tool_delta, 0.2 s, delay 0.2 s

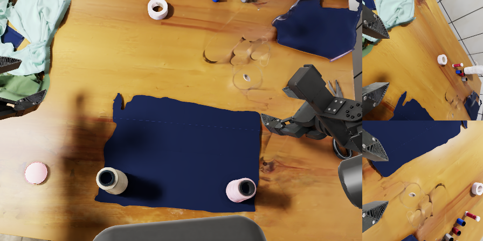R 229 738 234, -35 84 42, 66 -10 74, 73. L -306 697 273, 50 65 57, 65 14 -74, 81. Camera 845, 2 97 25, 100 -2 0

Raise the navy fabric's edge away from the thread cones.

R536469533513482475466 L502519485480480519473
